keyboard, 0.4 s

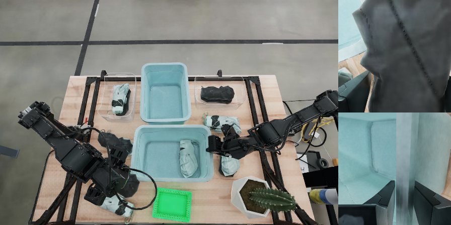R 155 760 173, -68 73 3, 73 68 -2, 16. L -202 718 62, 16 98 -13, -38 -6 -92, 62. Camera 934, -1 91 41, 100 1 0

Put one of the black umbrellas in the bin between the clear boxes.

R> x16 L> d11 r8 w15 k1 q1 x41
